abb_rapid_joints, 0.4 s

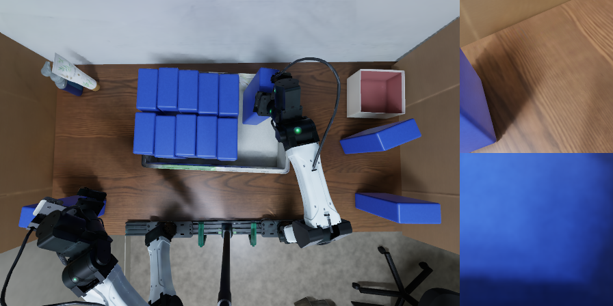R joints 12 112 107 -44 0 16, 518 -142 239, 63 14 -76, -1 -98 -19, 68. L joints 32 50 61 -52 -25 -15, 174 448 303, 34 73 -59, 88 -46 -6, 93. Camera 289 -12 867, 6 0 -100, -1 -100 0
T_ROB_R: MoveAbsJ [12.2,111.8,106.7,-43.9,-0.5,16.4], vmax, fine, tool0;
T_ROB_R: g_MoveTo 67.9;
T_ROB_L: MoveAbsJ [32.3,50.3,61.4,-51.5,-24.5,-15.5], vmax, fine, tool0;
T_ROB_L: g_MoveTo 92.7;

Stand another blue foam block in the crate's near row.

T_ROB_R: g_MoveTo 55.2;
T_ROB_L: MoveAbsJ [49.5,51.8,57.6,-42.5,-16.5,-10.2], vmax, fine, tool0;
T_ROB_L: g_MoveTo 93.0;
